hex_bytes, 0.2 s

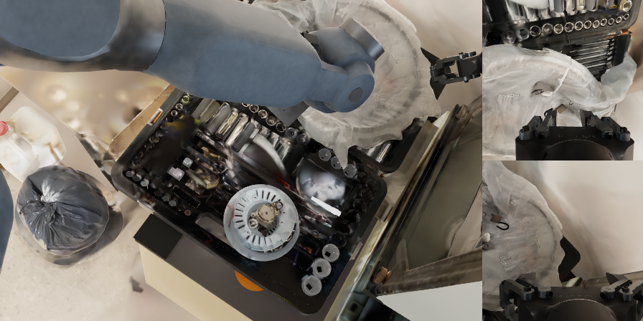R 456 639 417, 24 84 49, 92 -36 17, 103. L 232 738 468, 18 80 58, -77 -25 58, 34. Camera 870, 14 93 34, 99 -15 0

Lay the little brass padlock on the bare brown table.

8008008008008008000007AB7A98AE7C5749661ABB
